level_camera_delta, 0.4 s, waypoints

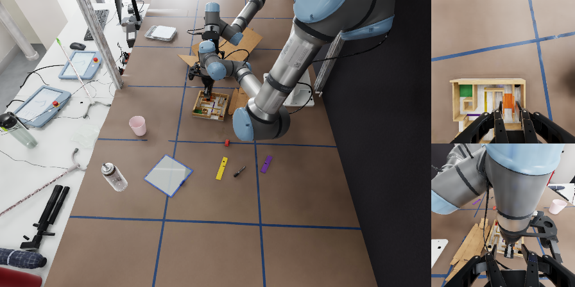R -29 853 1071, -3 71 -71, -100 0 4, 62. L -43 989 1012, 0 100 0, 22 0 98, 35. Camera 1020, 0 82 57, 100 1 0

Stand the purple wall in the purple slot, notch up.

R501500500500500500501 L499464500500499499499
